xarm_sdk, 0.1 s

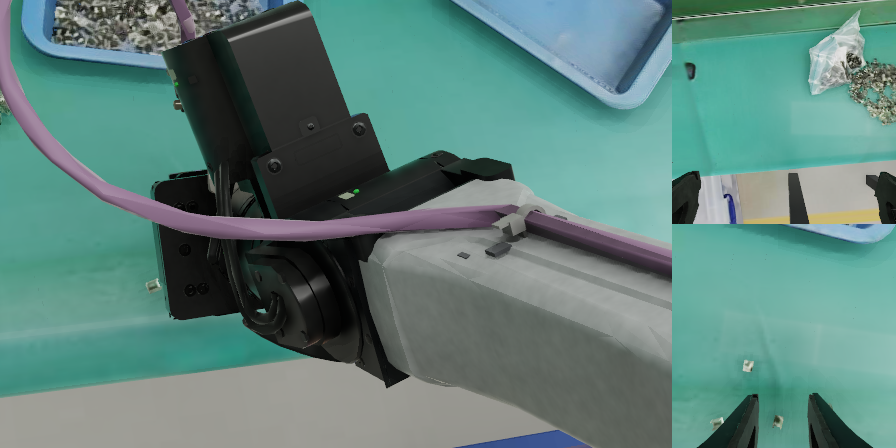R 307 -114 38, 47 4 -88, 15 -99 3, 25. L 275 277 316, 49 1 -87, 2 -100 -1, 90. Camera 3 3 714, 40 -23 -89, -9 -97 21
right.set_servo_cartesian([306.8, -114.0, 37.9, 178.2, -28.0, 9.3])
right.set_gripper_position(233)
left.set_servo_cartesian([274.5, 276.5, 316.2, -179.6, -29.5, 0.8])
left.set_gripper_position(850)

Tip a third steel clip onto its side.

right.set_servo_cartesian([329.7, -99.0, 62.3, 181.3, -48.0, -0.5])
right.set_gripper_position(235)
left.set_servo_cartesian([274.5, 276.5, 316.3, -179.6, -29.5, 0.8])
